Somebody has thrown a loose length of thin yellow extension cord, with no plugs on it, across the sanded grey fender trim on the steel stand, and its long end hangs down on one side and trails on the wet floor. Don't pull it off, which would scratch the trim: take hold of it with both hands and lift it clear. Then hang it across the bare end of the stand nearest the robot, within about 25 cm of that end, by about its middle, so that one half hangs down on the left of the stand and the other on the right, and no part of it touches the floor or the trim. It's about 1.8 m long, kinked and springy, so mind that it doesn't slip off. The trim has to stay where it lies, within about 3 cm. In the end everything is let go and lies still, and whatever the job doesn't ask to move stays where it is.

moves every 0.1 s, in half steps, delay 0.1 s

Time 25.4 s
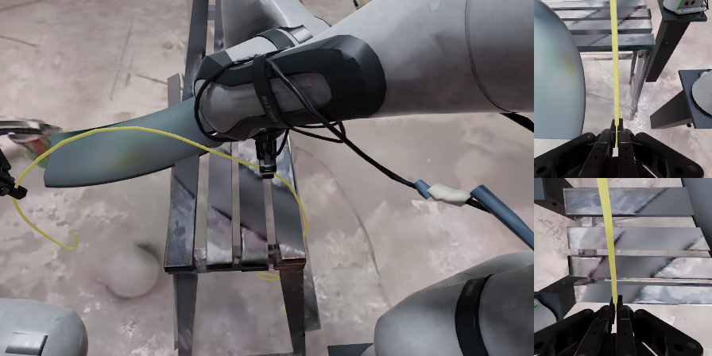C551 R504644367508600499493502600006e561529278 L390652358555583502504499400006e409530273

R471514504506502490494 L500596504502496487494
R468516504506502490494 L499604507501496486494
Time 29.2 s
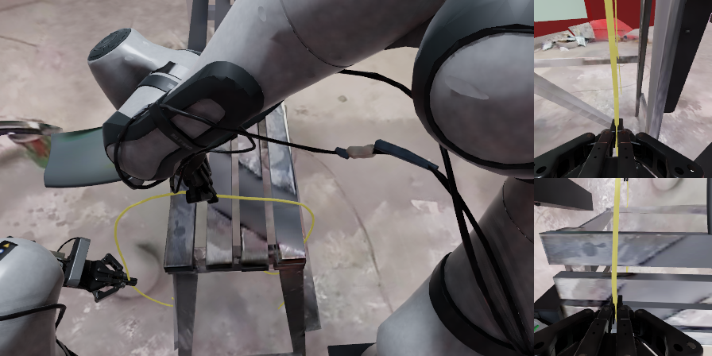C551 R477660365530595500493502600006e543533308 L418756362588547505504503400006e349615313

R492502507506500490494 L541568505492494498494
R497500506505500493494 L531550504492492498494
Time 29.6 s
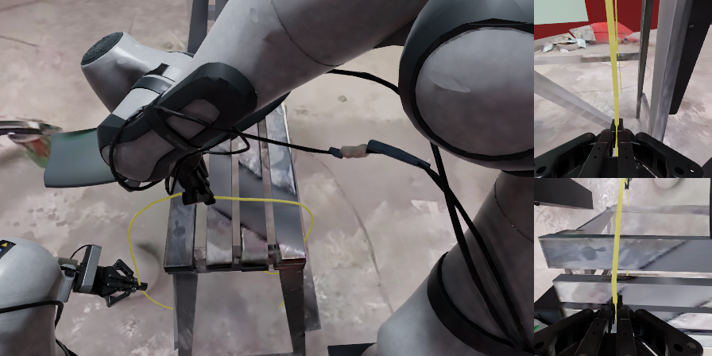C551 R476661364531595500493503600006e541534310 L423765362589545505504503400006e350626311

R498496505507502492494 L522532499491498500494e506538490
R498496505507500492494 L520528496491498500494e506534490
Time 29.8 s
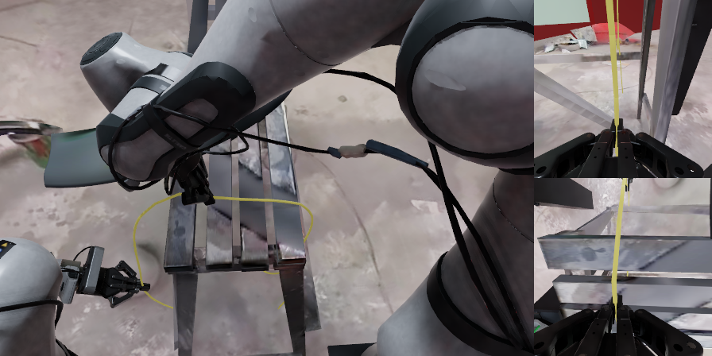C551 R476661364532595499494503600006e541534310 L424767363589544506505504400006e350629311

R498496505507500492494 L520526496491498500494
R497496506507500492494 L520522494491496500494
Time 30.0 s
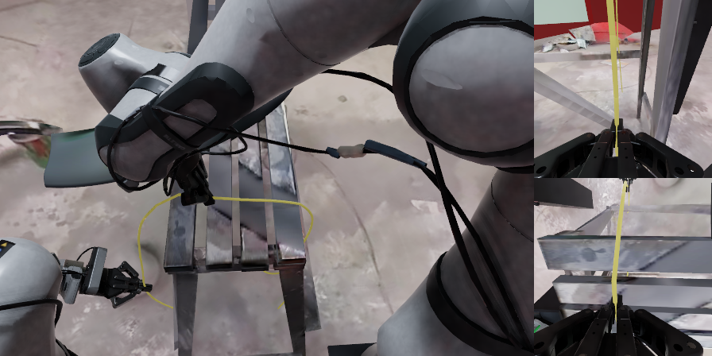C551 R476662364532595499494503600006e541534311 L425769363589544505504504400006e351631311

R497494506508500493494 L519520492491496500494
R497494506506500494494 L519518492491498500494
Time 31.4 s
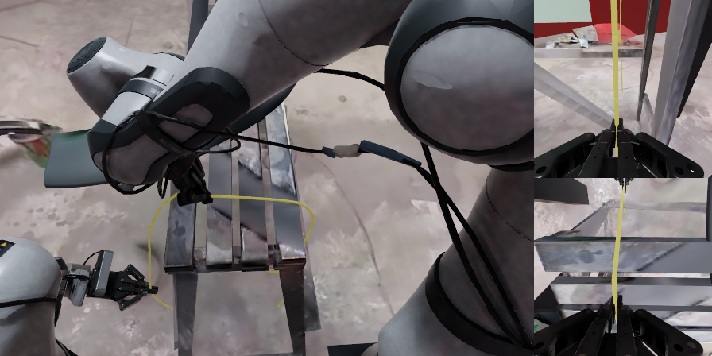C551 R475661365535594503493500600006e539535312 L428773363590543506507500400006e352637310

L497500495
L495500496
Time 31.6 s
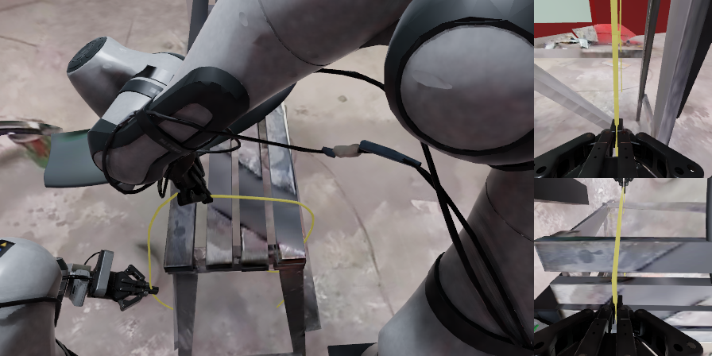C551 R475661365535594503493500600006e539535312 L429773363590543506507500400006e352637310

L496500497
L495500498
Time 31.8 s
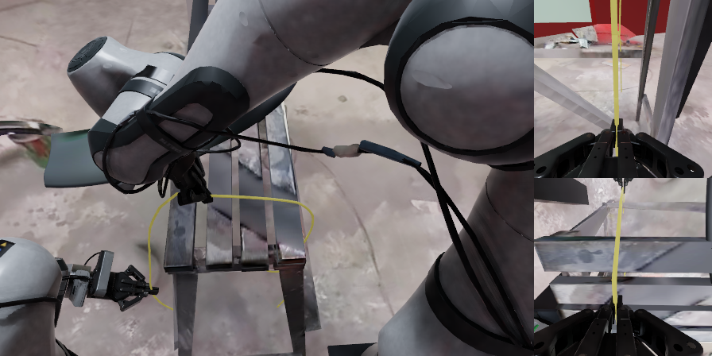C551 R475661365535594503494500600006e539535312 L429773363590543506507500400006e352637310

L496500497
hold
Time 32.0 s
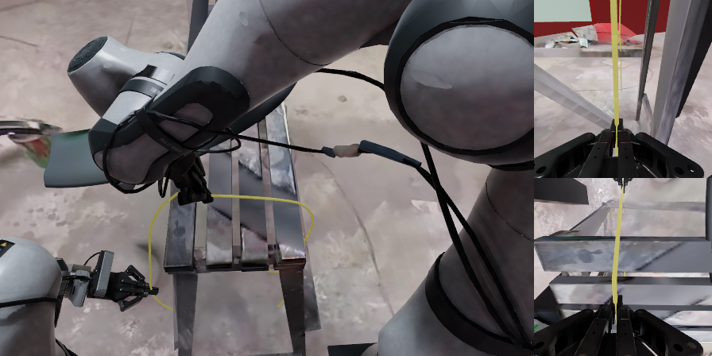C551 R475661365535594503494500600006e539535312 L428773363590543506507500400006e352636310

hold
hold
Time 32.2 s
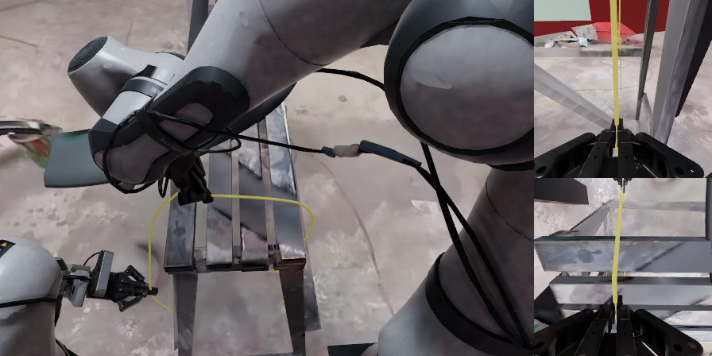C551 R475661365535594503494500600006e539535312 L428773363590544506507500400006e352636310

hold
hold
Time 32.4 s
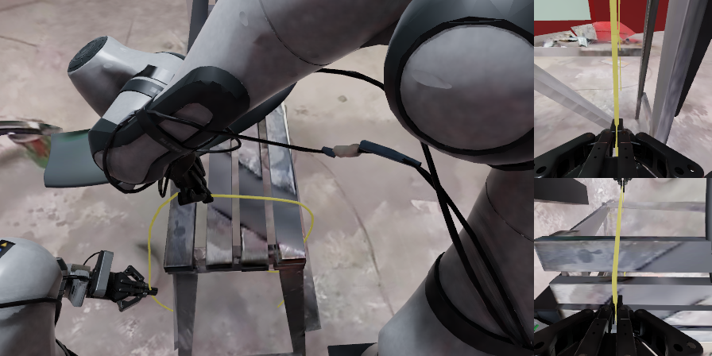C551 R475661365535594503494500600006e539535312 L428773362590544505506500400006e352636310

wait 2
R502500499500500500524 L501500502500500500524
R502500499500500500524 L501500502500500500524
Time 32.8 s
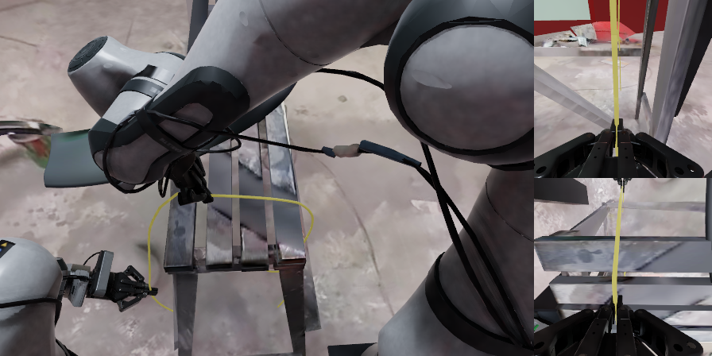C551 R475661365535594503494500600006e539535312 L428773362590544505506500400006e352636310

R502500499500500500523 L501500502500500500523
R502500499500500500514 L501498502500500500514
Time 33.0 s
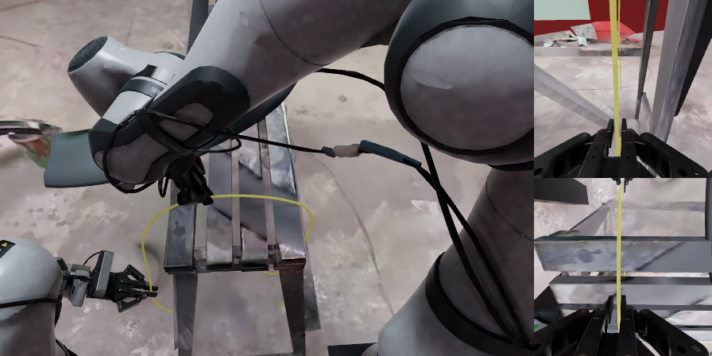C551 R475661365535594503494500600020e539535312 L428773362590544505506500400020e352636310

R502502499499500498505 L501498502500500500505
hold
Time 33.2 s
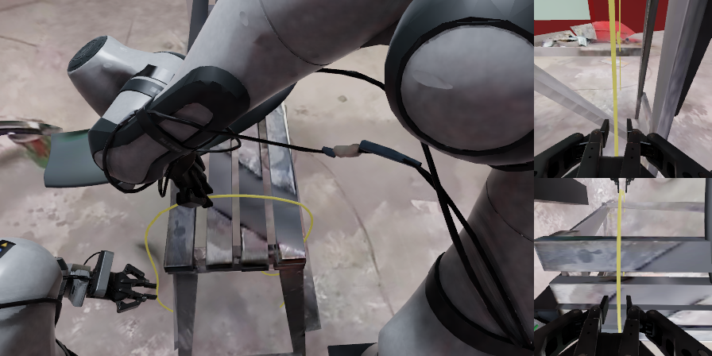C551 R475661365535594503494499600030e539535312 L428773362590544505506500400030e352636310

hold
hold
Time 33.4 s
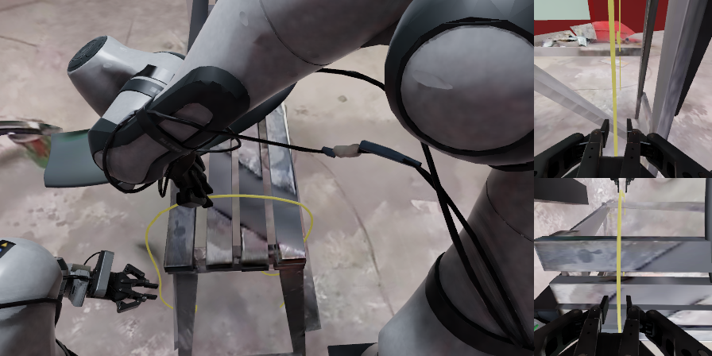C551 R475661365535594503494499600030e539535312 L428773362590544505506500400030e352636310

hold
hold
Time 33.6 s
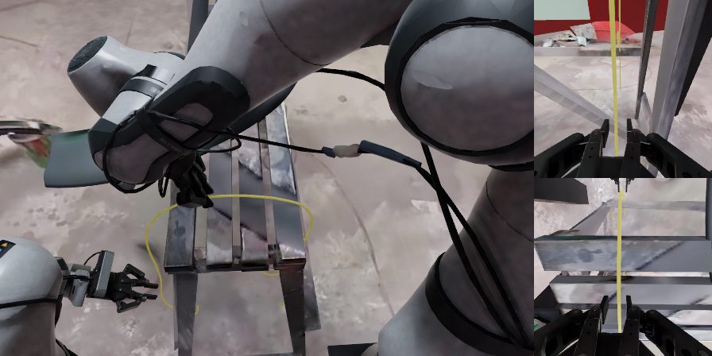C551 R475661365536593503494500600030e539535312 L428773362590544505506500400030e352636311

hold
hold
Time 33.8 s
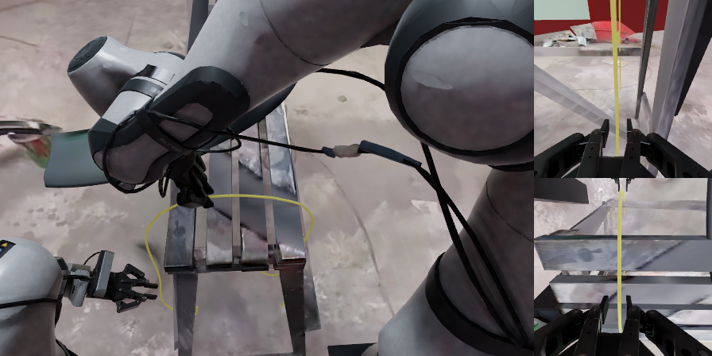C551 R476661365536593503494500600030e539535312 L428773362590544505506500400030e352636311

R497484499498500501518 L478490501500500500518
R498466501498500501518 L456482499500500500518
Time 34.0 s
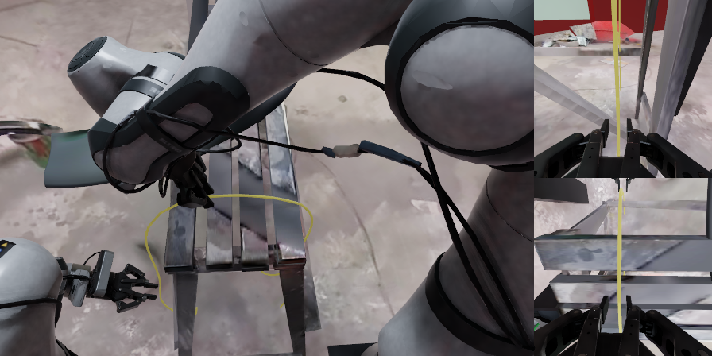C551 R476661365536593502494500600031e539535311 L428773362589544505506500400031e352635311

R498430501498500501530 L423458496499500498529
R496396500499500503520 L398434491500500496520
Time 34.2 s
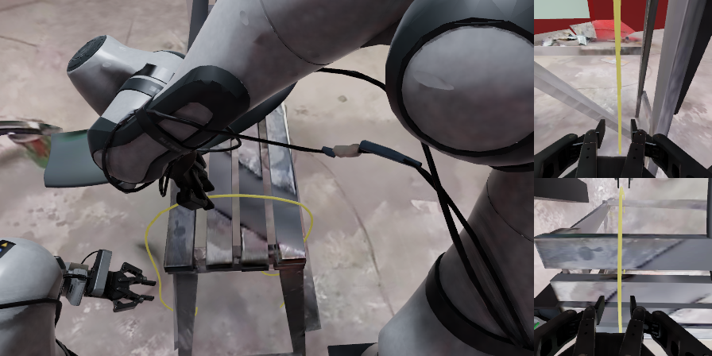C551 R476660365537593503493500600046e540534311 L425772363589546505506500400046e351634310

R492370498499502503523 L393400487499500494523
R492356493498502505514 L398378484499500494514
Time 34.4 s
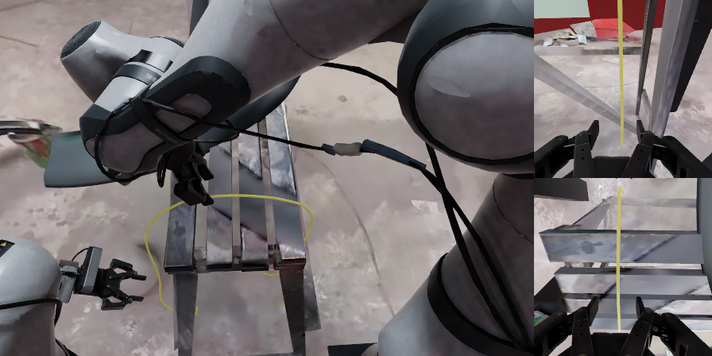C551 R476655366537593503493500600059e541534309 L420770363589546505506500400059e350631310

R493368490498502505518 L423364483499500494518e462390439
R492384489497500504511 L447358486499500494511e468390436
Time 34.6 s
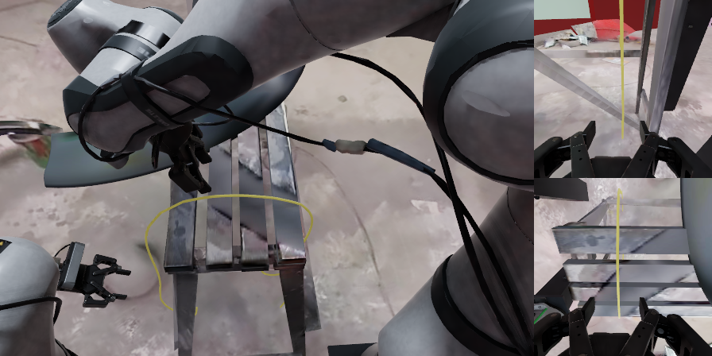C551 R476643367537593504493499600072e543532304 L409762363589546505506501400072e347623307

R493426490 L476392486499500494505
R491462491495502503500 L493432483
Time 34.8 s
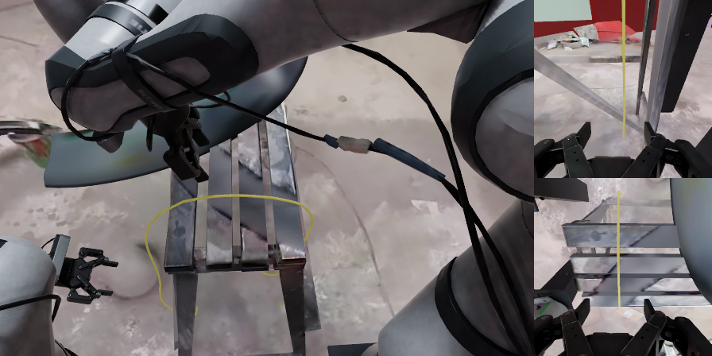C551 R476634367537593505493498600080e545531301 L405752363589546506507501400080e345615303

R491488491493502504500 L504466482
R491498491493502504500 L507486487
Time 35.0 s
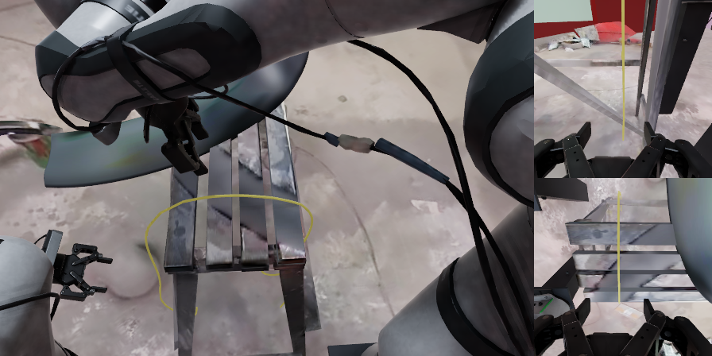C551 R476631366537593505493497600080e546530300 L404747362589546506507500400080e344611301

R491500491493502504500 L505492493
R489500492495502503500 L500494496
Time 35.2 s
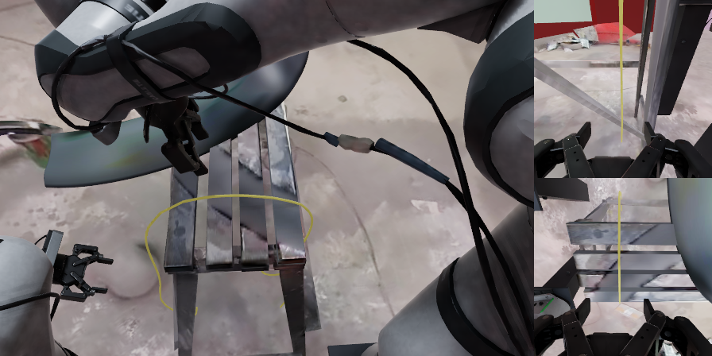C551 R476631366537593505493498600080e546530300 L405747362589545506506500400080e344610301

R491498496 L496494497
R493498499 L497496499
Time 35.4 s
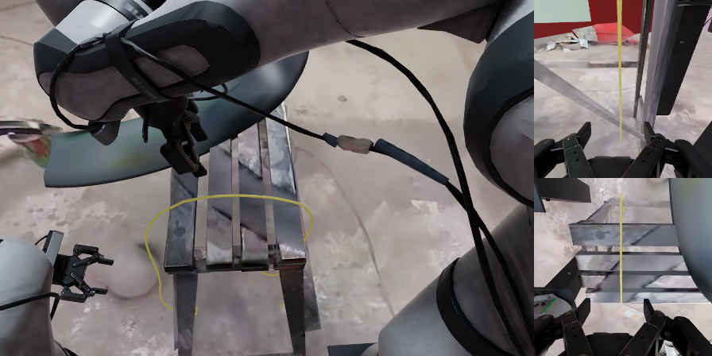C551 R476631365536593503493499600080e546530300 L405746361589545505506499400080e344610301

R494500501 L499498503
R496502502 L500500504
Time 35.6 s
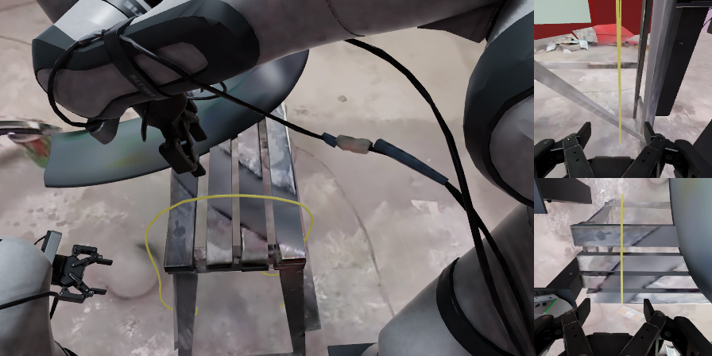C551 R476630365536593503494499600080e546530300 L404746361589544505506500400080e344610300

L503504505
L503504505
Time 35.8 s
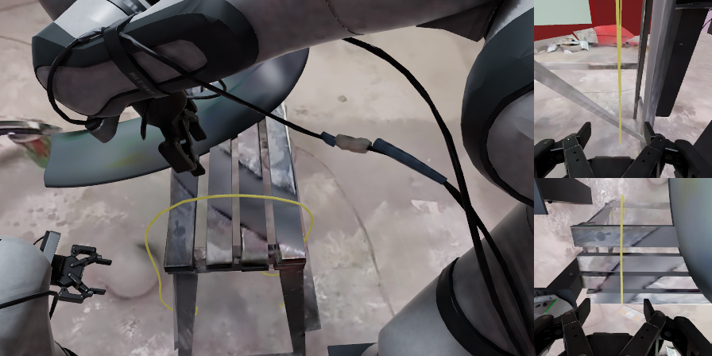C551 R475631365536593502494500600080e546530300 L404745361590544505506500400080e344610299

L500506504
L497506504
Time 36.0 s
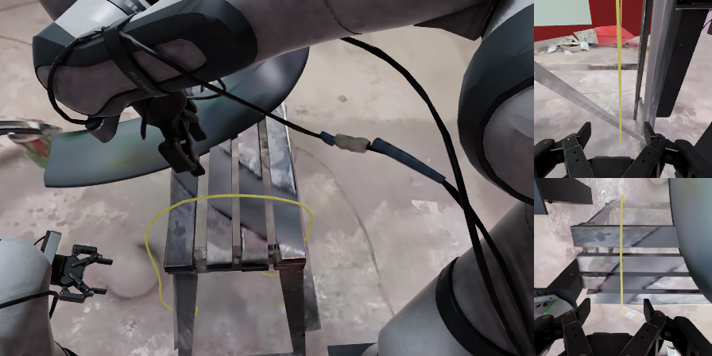C551 R475631366536593502494500600080e546531300 L405745361590543505506500400080e344611299

L496504502
L496504502
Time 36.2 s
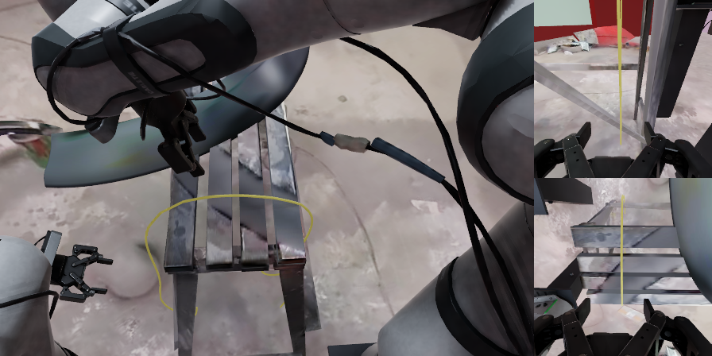C551 R475631365536593502494500600080e546531301 L405746361590543506506500400080e344611299

hold
hold
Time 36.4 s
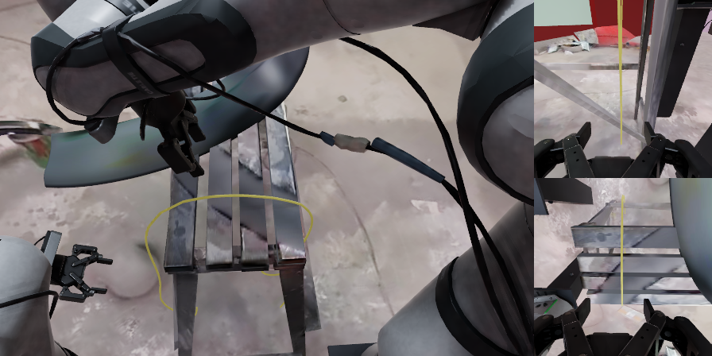C551 R475631365536593502494500600080e546531301 L405746361590543506506500400080e344611299

hold
hold
